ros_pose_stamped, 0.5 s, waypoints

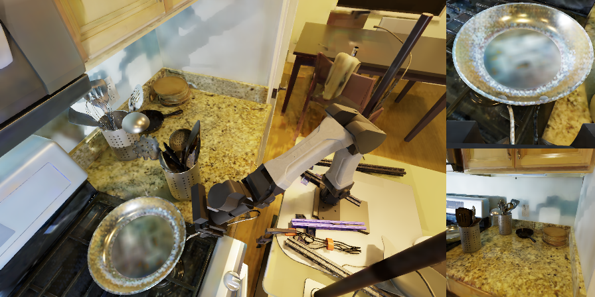R 377 280 70, 69 35 -64, 46 -89 1, 36. Camera 242 491 704, 22 -63 -75, -94 -33 0
pose: {position: {x: 0.3771, y: 0.2804, z: 0.0700}, orientation: {x: -0.878, y: -0.219, z: -0.415, w: 0.096}}
gripper: {position: 0.0357}

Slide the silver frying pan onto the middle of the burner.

pose: {position: {x: 0.3632, y: 0.2634, z: 0.0990}, orientation: {x: -0.776, y: -0.410, z: -0.428, w: 0.216}}
gripper: {position: 0.0000}
